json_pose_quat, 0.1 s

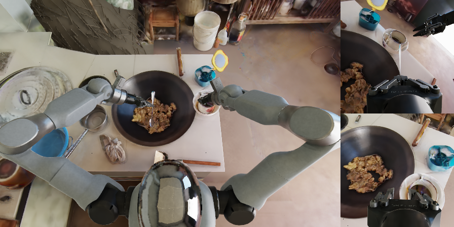R 528 -160 236, 44 29 -85, 49 -87 -4, 35. L 470 101 273, 10 -71 -69, -71 -54 45, 3. Camera -12 -9 1210, 42 2 -91, 0 -100 -2
{"right": {"position": [0.528, -0.160, 0.236], "rotation": [0.087, -0.932, -0.239, -0.259], "gripper": 0.035}, "left": {"position": [0.470, 0.101, 0.273], "rotation": [0.339, 0.855, -0.340, 0.196], "gripper": 0.003}}

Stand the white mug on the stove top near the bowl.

{"right": {"position": [0.529, -0.172, 0.215], "rotation": [0.080, -0.936, -0.235, -0.248], "gripper": 0.036}, "left": {"position": [0.468, 0.129, 0.272], "rotation": [0.320, 0.861, -0.348, 0.186], "gripper": 0.000}}
